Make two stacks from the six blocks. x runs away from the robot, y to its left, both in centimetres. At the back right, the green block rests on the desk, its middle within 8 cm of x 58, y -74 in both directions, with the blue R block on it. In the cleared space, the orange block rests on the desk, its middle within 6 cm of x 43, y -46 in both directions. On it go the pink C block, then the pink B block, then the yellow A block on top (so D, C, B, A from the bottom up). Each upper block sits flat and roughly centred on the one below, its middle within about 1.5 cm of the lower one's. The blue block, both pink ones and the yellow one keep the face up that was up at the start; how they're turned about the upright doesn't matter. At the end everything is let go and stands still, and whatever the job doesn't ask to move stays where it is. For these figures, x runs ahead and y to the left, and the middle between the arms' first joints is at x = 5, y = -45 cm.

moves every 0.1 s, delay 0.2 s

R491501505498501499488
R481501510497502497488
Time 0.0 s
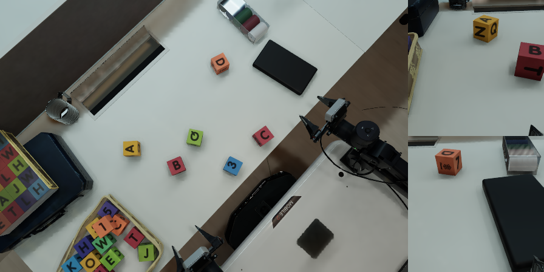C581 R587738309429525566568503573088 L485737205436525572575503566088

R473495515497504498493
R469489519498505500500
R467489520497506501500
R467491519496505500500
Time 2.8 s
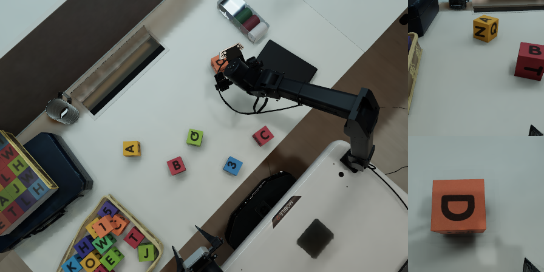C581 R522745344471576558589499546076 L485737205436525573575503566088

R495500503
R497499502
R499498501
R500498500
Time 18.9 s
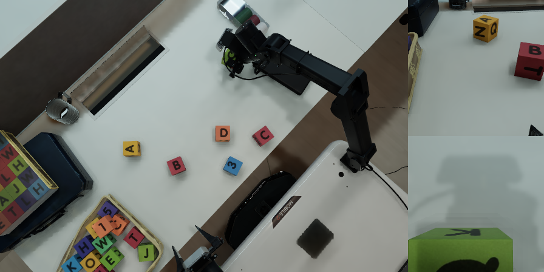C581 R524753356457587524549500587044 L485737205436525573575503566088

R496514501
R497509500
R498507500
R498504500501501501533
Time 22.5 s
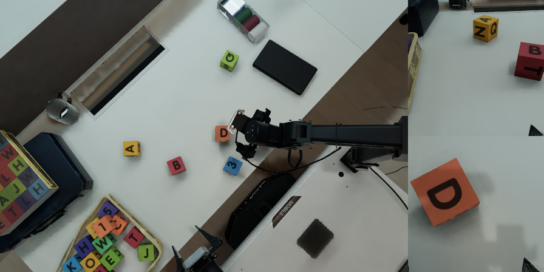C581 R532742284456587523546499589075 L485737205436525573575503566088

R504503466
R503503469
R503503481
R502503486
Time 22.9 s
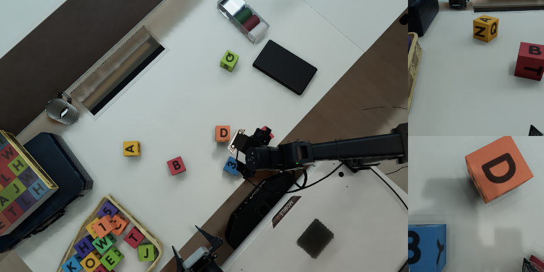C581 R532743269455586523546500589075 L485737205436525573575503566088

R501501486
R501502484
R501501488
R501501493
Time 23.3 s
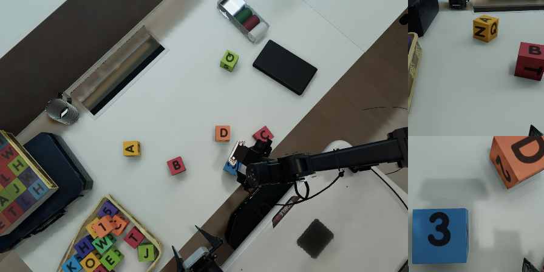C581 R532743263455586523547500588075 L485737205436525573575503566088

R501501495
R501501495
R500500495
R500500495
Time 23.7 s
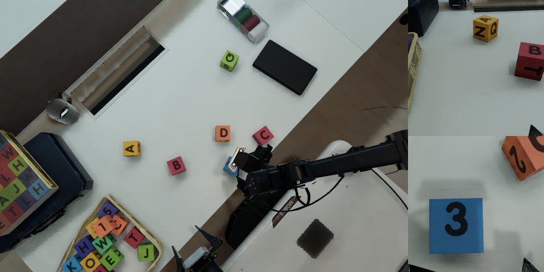C581 R532744259456586524547500588075 L485737205436525573575503566088

R501501495
R501501497
hold
R500500503
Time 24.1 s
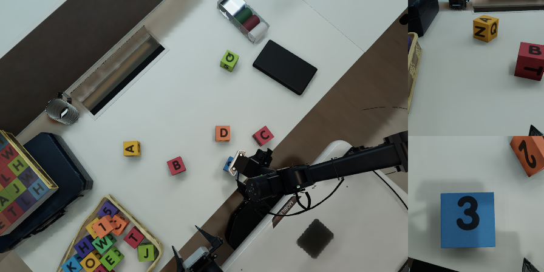C581 R532744256456586523547500588075 L485737205436525573575503566088

R500500503
R500500502
R501500502
hold
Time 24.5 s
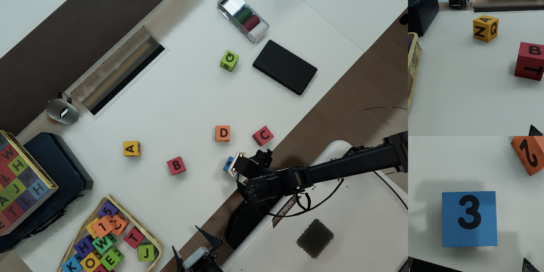C581 R532744257456586524547499588075 L485737205436525573575503566088

hold
hold
R497507502500499500500
R493515504
R489523506500498500500
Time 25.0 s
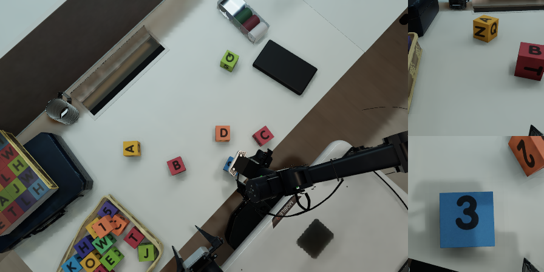C581 R532744257456586525548499588075 L485737205436525573575503566088

R488526506499497500500
R487525504499497500500
R486524503
R488520502499498501489
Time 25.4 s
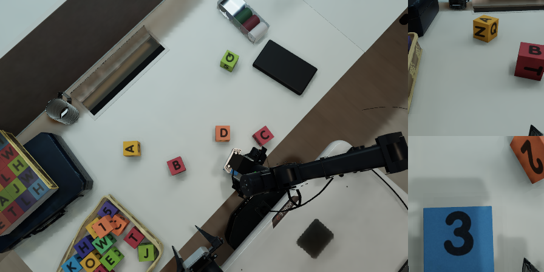C581 R528754260457586525547498588075 L485737205436525573575503566088

R491515502499499501489
R494507500499499501460
R497503499499499500460
R499501498499499500460
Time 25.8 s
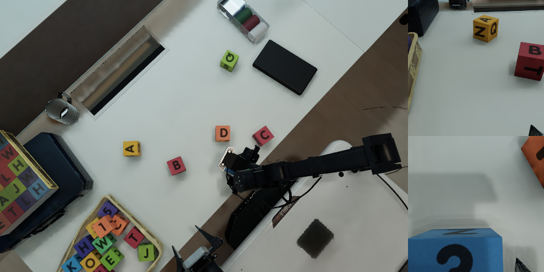C581 R525759262456586525547498588051 L485737205436525573575503566088

R499501498499499500460
R499501498499499500460
R499501498499499500460
R499488499
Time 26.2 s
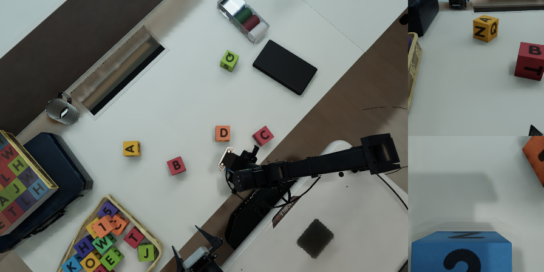C581 R525760262456586525547498588043 L485737205436525573575503566088

R499475499
R501460507
R502452513
R504462523
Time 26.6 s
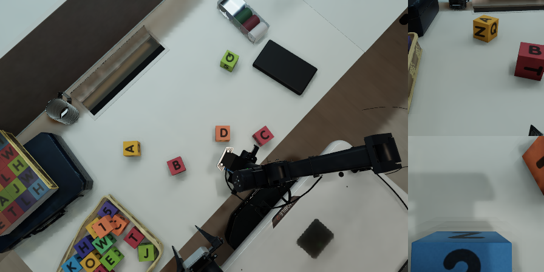C581 R524752261456586524546499589043 L485737205436525573575503566088

R505475530
R505488533
R503492535
R503495535500500500490
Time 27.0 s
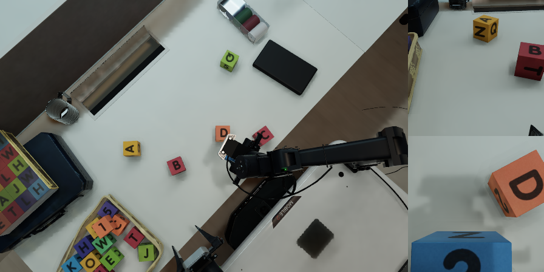C581 R525741272457587524547499588042 L485737205436525573575503566088

R502496536
R502497536
R501498535
R501497535
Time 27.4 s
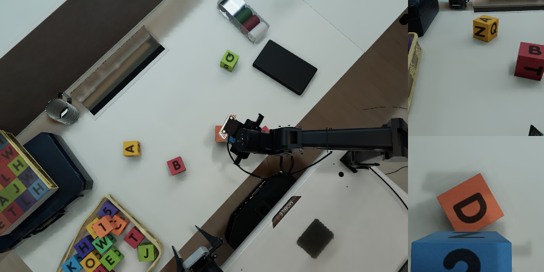C581 R526741287458587525548499588042 L485737205436525573575503566088

R500497535
R500497536
R499498535
R500499535500499501490
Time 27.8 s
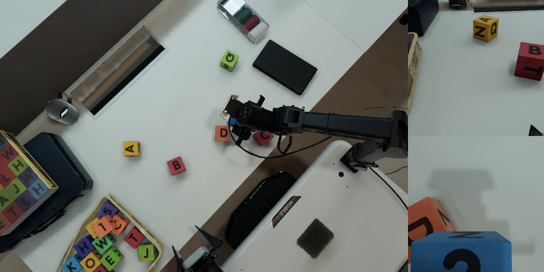C581 R527740301457587525548499587042 L485737205436525573575503566088

R500499535
R500499536
R499498536500500501490
R500498535
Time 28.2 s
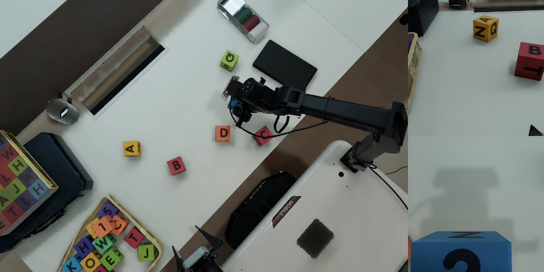C581 R528740316457587525549499587042 L485737205436525573575503566088

R501499534
R501500534
R501500535
R501499535
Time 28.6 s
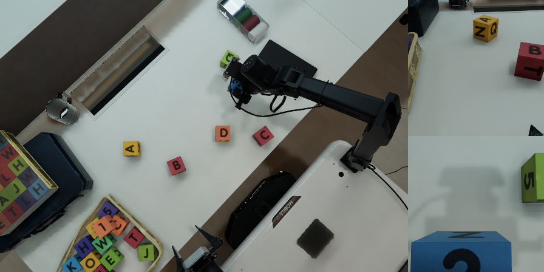C581 R528740330457587526550499587042 L485737205436525573575503566088

R501499531
R501499519
R501500515
R500499514
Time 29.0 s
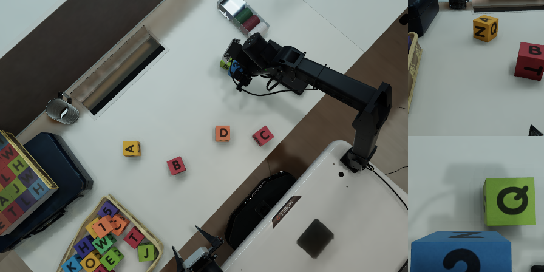C581 R529740343457587526550499586042 L485737205436525573575503566088

R500499516
R501499513
R500499508
R499499505
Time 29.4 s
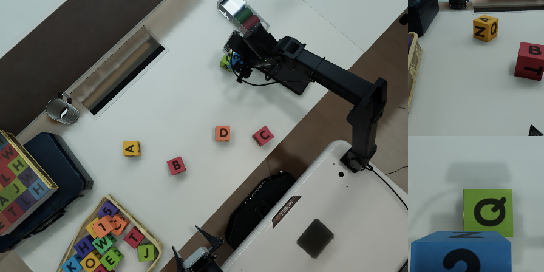C581 R529740349457587526550499587042 L485737205436525573575503566088

R499499506
R500500506
R501500506
R500499506
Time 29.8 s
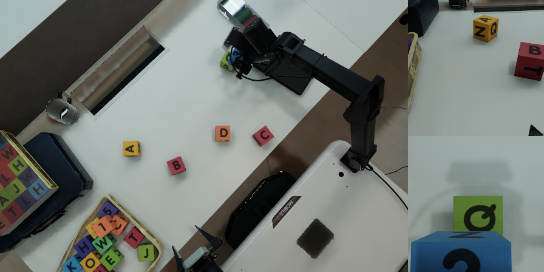C581 R529740351457587525549499587042 L485737205436525573575503566088

R499498504
hold
hold
hold
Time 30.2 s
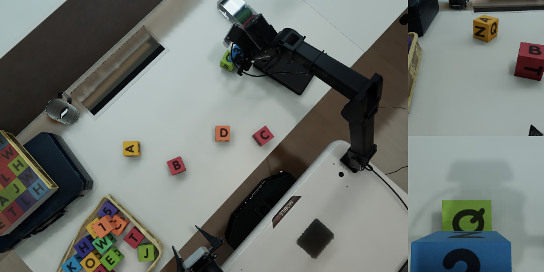C581 R529740354457587525550499587042 L485737205436525573575503566088

hold
hold
hold
hold
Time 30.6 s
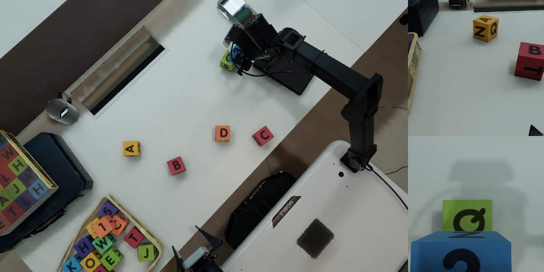C581 R529740353457587525549500587042 L485737205436525573575503566088

hold
R491503505
R482506511
R484514509
R489519505
R494515503
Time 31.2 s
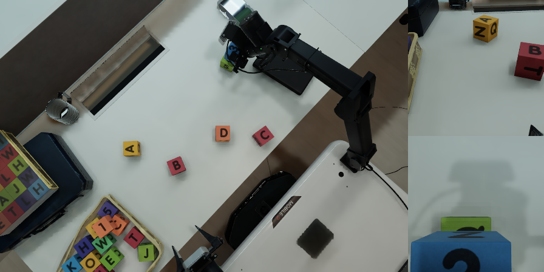C581 R524742356457587524548500587042 L485737205436525573575503566088

R496510503
R498504502501500501534
R499502501501500500534
R500500500500501500528
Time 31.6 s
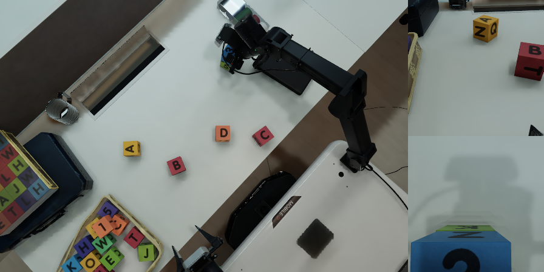C581 R523747357457587524548500588047 L485737205436525573575503566088

R500501500500501500508
hold
hold
hold
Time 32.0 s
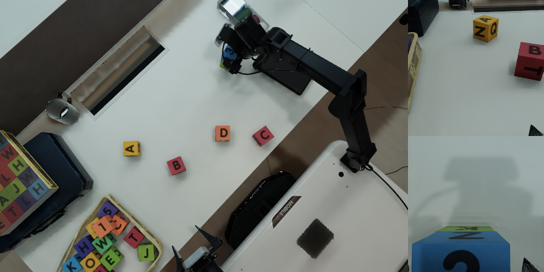C581 R523747357457587524548500588075 L485737205436525573575503566088

R505491497
R511480494
R517470488
R520466483501502501500
R521475477500504500500
R519483473500505500500
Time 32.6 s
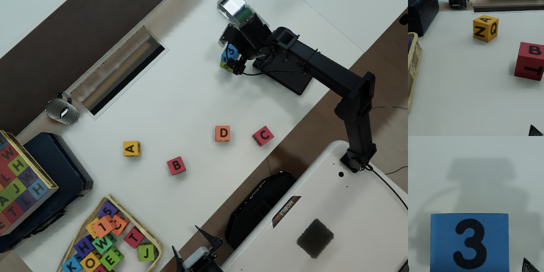C581 R527739353457587524549500587075 L485737205436525573575503566088

R516491470500506500500
R514494470501506501500
R513498471501507501500
R512500471501507501500
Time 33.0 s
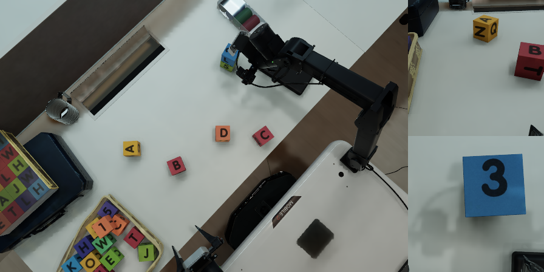C581 R534735341459587526554499584075 L485737205436525573575503566088

R512502471501508501500
R512502470501508501500
R511502470501508501500
R511502471501508501500
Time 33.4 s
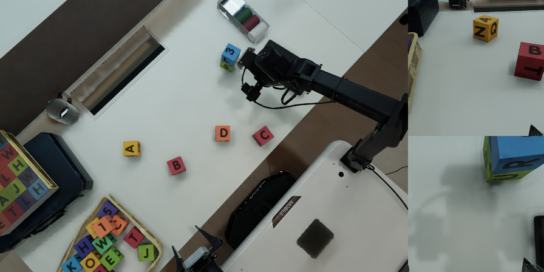C581 R539737328462587530560499580075 L485737205436525573575503566088

R512503471501508501500
R513503471501509501500
R512503470501509501500
R512503471501509501500
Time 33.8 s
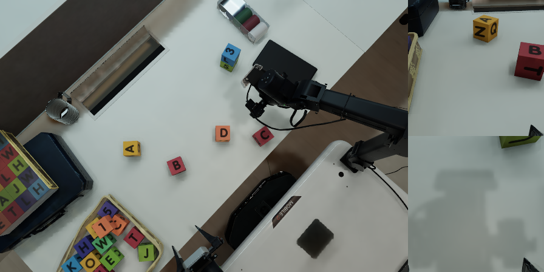C581 R544739316464587533566499575075 L485737205436525573575503566088

R513504471501508501500
R514504471501508501500
R514504471500508501500
R514505471500509500500
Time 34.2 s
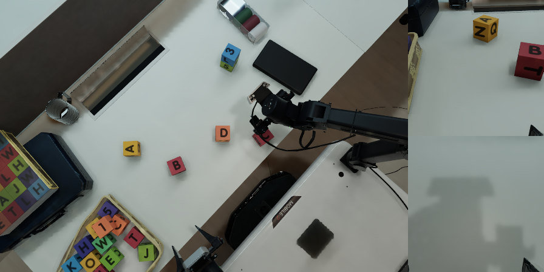C581 R548741303466587536572499570075 L485737205436525573575503566088

R515505471501509500500
R514505473501508500500
R511503484501506500500
R509502488501505499500
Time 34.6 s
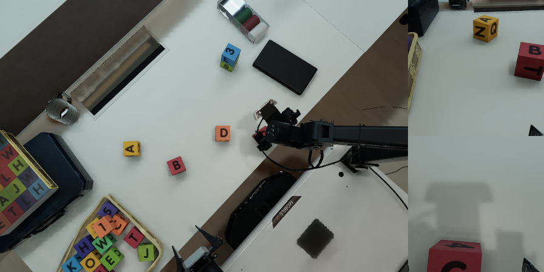C581 R552743291468587538577500564075 L485737205436525573575503566088

R509502488502505499500
R509502488501504499500
R509502492501504499500
R507501495502503500500
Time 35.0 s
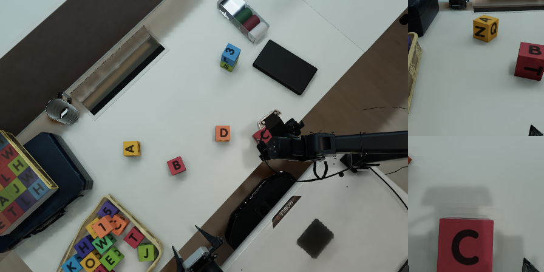C581 R555744285470587539579500561075 L485737205436525573575503566088

R506501496502502500500
R505500496
R505500496
R506501496
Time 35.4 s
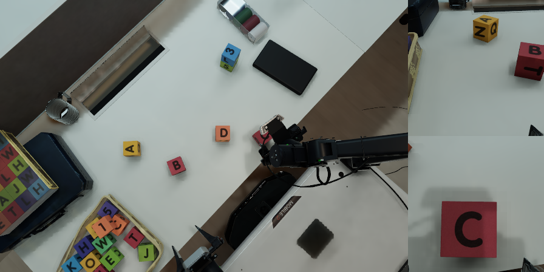C581 R556744282470587540580501560075 L485737205436525573575503566088

R506501497502502499500
R504500500502502499500
R503499502
R503499503
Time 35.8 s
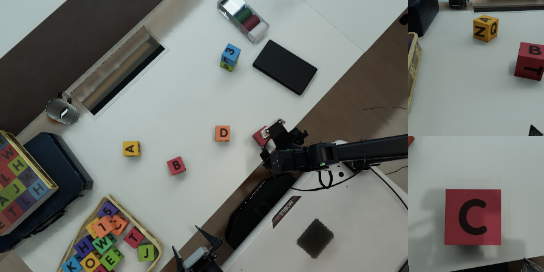C581 R557745279470587540580501559075 L485737205436525573575503566088

R503499503
R502499503
R502499503
R501499502
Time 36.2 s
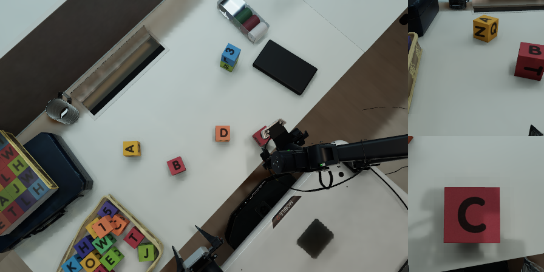C581 R557745279470586541581500559075 L485737205436525573575503566088

hold
hold
hold
hold
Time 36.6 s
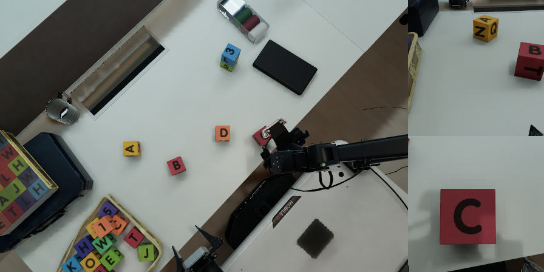C581 R557744280471586542581499559075 L485737205436525573575503566088

R498508504
R495514508
R493521512
R491524512
R490526510
R489525509
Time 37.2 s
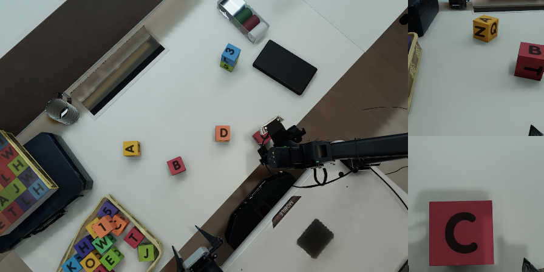C581 R556751284472586543582498557075 L485737205436525573575503566088

R490519507498498501489
R492515505499498501489
R495508502499499501460
R498504499499499500460
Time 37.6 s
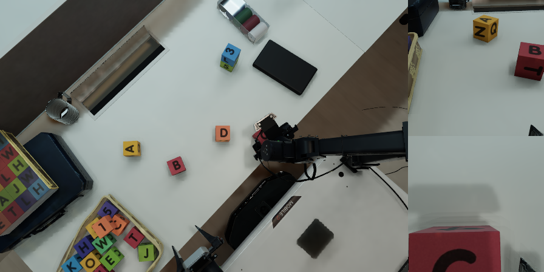C581 R553758288472586543582498558065 L485737205436525573575503566088

R499502499499499500460
R500502499499499500460
R500501498499499500460
R499501498499499500460
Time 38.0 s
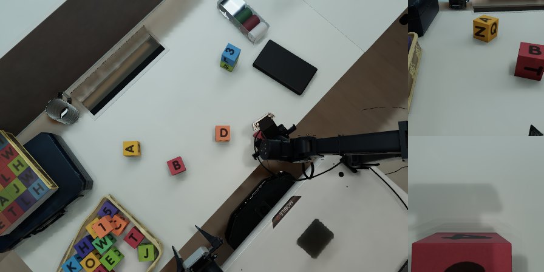C581 R553759288472586543582498558043 L485737205436525573575503566088

R497489499
R496477499
R491470501499496500490 L499501510496502498488
R488472501500493500490 L498503521493503495488
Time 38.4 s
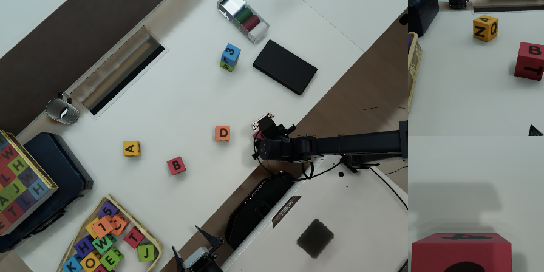C581 R551756288471586542581499558043 L485737205436525573575503566088

R486479500500486499490 L495499529490504494493
R485484500500481499490 L493495532490504494500
R484487500500478499490 L493496534488505493500
R482488500500477500490 L494499534487505492500
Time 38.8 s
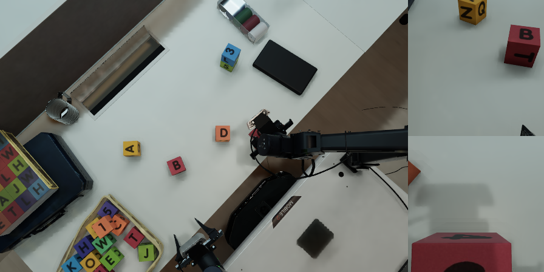C581 R546748288466587537572499570043 L485740215445543571580504560077

R481489499500476501490 L495502532485505491500
R481491499500476501490 L497505529484506490500
R480493499500476501490 L497506529484506490500
R480494499500476501490 L499507529484507490500
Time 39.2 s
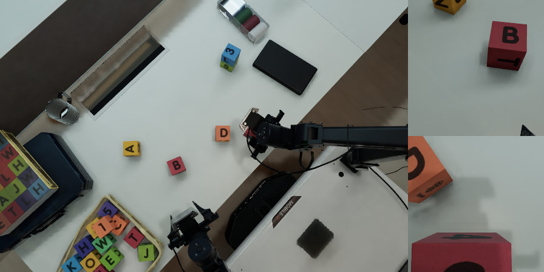C581 R540744289458587525550499587043 L482740228456561565585505553077

R480493498500477501490 L500507529483507489500
R481493498500478501490 L500507527484506490500
R487495498500484501490 L501506516489505493500
R490497498500487500490 L502505511491504495500
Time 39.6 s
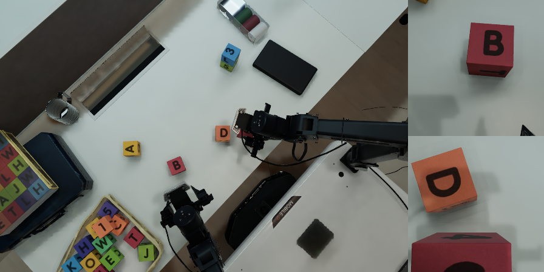C581 R532742289452587513524499597043 L481741241470578555589503545077

R489496498500488500490 L501503512492503495500
R489496498499488500490 L500503513493503496500
R492496498499490500490 L501503510494503496500
R494497498499492500490 L502502506495502497500
